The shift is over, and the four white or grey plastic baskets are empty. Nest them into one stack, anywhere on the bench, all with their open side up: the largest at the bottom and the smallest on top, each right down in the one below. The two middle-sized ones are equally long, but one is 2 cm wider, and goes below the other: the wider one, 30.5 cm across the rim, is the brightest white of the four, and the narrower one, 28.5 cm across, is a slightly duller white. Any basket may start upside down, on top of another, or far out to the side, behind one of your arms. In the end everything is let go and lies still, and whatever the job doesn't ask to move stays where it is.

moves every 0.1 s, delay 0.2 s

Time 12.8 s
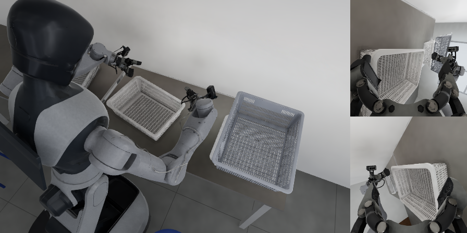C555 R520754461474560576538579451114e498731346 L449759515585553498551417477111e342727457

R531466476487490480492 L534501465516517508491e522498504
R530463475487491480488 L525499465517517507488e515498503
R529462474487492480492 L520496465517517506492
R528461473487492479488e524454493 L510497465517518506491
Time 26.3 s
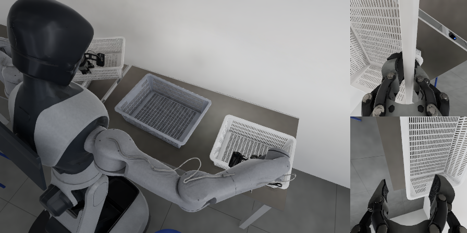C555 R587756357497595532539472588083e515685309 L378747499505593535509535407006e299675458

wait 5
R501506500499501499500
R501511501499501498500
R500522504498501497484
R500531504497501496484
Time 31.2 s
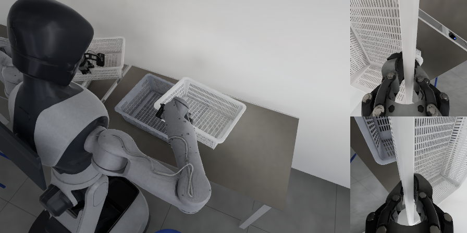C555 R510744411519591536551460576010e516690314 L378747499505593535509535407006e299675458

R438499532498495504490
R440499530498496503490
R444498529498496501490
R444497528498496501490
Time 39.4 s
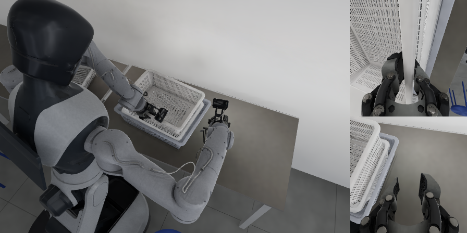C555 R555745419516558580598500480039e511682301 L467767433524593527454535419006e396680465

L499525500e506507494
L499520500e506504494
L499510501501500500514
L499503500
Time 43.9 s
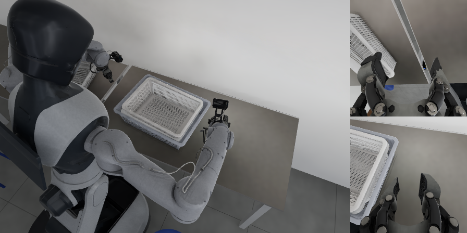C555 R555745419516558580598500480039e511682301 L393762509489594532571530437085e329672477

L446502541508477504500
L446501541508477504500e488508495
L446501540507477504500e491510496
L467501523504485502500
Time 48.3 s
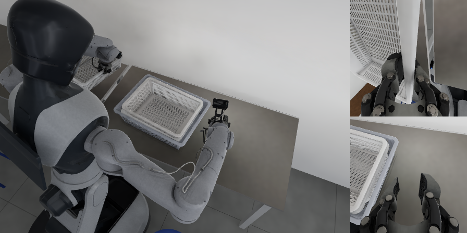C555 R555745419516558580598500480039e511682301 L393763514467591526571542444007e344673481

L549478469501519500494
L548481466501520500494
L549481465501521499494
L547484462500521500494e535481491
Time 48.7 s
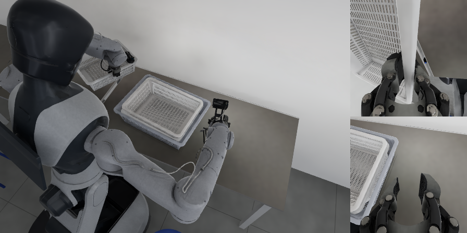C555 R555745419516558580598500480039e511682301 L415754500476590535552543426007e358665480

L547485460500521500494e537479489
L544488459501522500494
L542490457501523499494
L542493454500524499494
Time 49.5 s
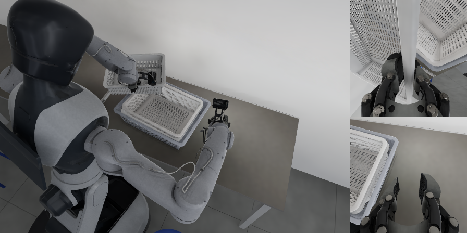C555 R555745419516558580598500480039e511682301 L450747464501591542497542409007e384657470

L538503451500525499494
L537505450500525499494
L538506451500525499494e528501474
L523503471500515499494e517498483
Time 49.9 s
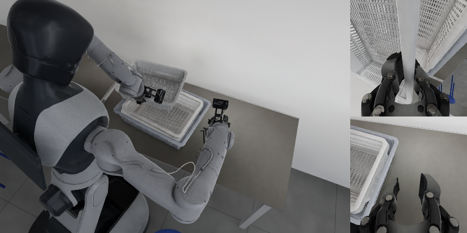C555 R555745419516558580598500480039e511682301 L464748445516591539465542416007e396656463

L507500492501504500494
L500499503
hold
L501499501
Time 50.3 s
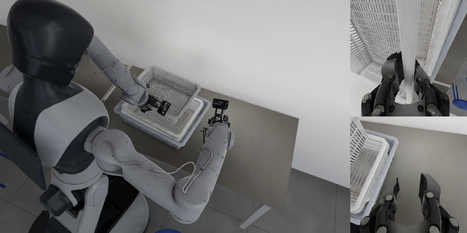C555 R555745419516558580598500480039e511682301 L470750437521591537455542421007e401656458

L501499501
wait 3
L501504500497500501494
L500509500495500503494
L500518499493499505494
L500525499492499505494
L499529499495500504494
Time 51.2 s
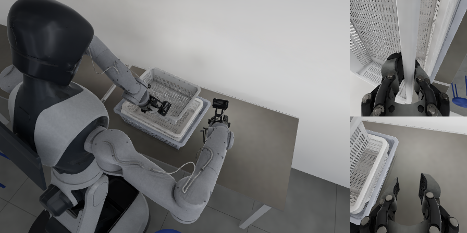C555 R555745419516558580598500480039e511682301 L470753437518593532453536420007e402659458

L499530499497500502494
L499527498
L499524499
L499520499
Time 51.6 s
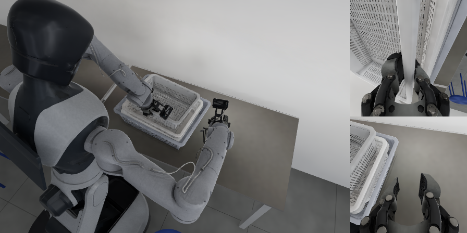C555 R555745419516558580598500480039e511682301 L470764437515595527452531418007e403665458

L499516499
L499509499500500500514
L500504499e500507501
Le499506502
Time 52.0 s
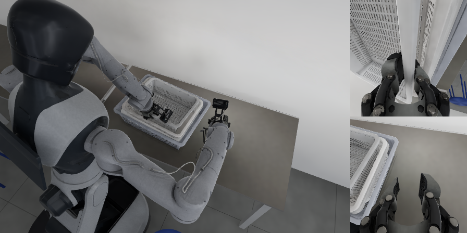C555 R555745419516558580598500480039e511682301 L470770437514595527452531418009e404669458

L499501499499499500491
L499500500499499500489
L499500500500499500493
hold
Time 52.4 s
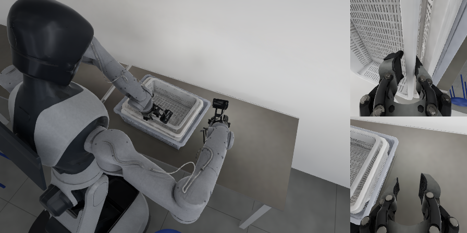C555 R555745419516558580598500480039e511682301 L470770437515595527452531418012e404671458

hold
hold
L500499499500500501505
L500499499500500501505
L500497498499500500514
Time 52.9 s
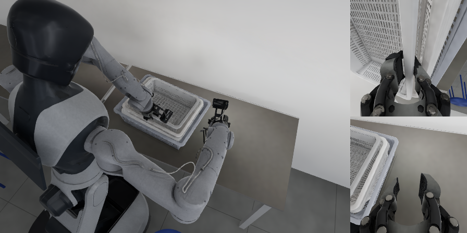C555 R555745419516558580598500480039e511682301 L470770437514595528452531418012e404671458

L500495498500500500511
L499491498500500500521
L499488499500500500515
L499492499500500500509
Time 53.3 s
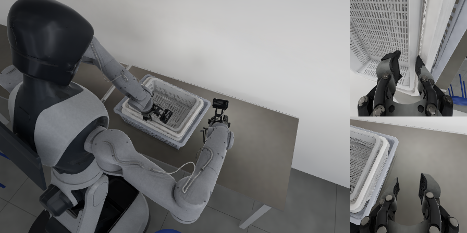C555 R555745419516558580598500480039e511682301 L470768436514595527452531418031e404670458

L499497500
hold
hold
hold
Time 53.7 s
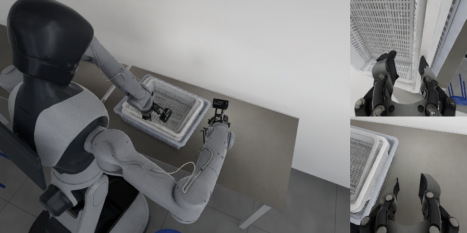C555 R555745419516558580598500480039e511682301 L470766436514595527452531418040e403668459

hold
L496480496500501500511
L493460491500501501511
L496449490500501500511
L498449491500500499506
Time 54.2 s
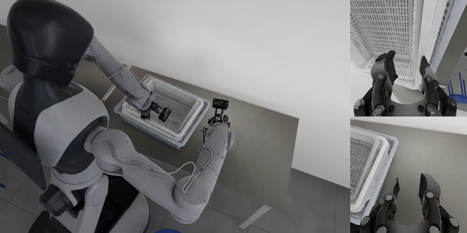C555 R555745419516558580598500480039e511682301 L468759434513595527451530418049e402664459

L499450494
L500450496
L501470498e494477496
L501489499e498486496
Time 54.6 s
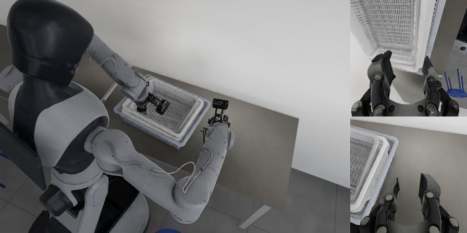C555 R555745419516558580598500480039e511682301 L467741432513595527452530418055e399655459

hold
hold
hold
hold
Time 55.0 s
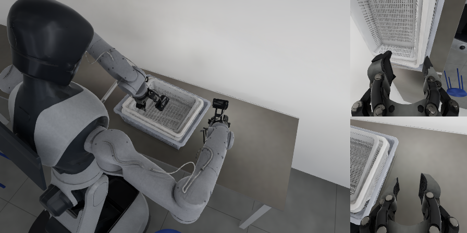C555 R555745419516558580598500480039e511682301 L467736431514595527452531418055e398650459

hold
hold
hold
hold
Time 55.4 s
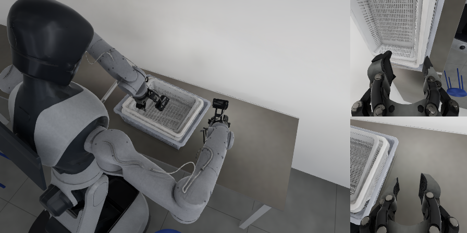C555 R555745419516558580598500480039e511682301 L467736431514595527452530418055e398650458

hold
hold
hold
hold
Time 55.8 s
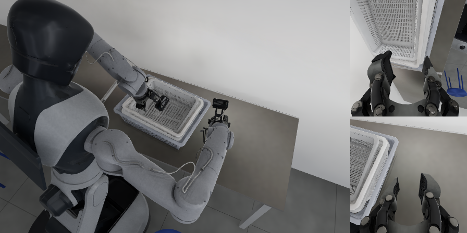C555 R555745419516558580598500480039e511682301 L467736431514595527452530418055e398650458

hold
hold
hold
hold
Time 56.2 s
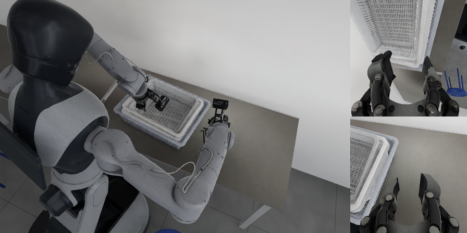C555 R555745419516558580598500480039e511682301 L467736431514595527452530418055e398650458

done
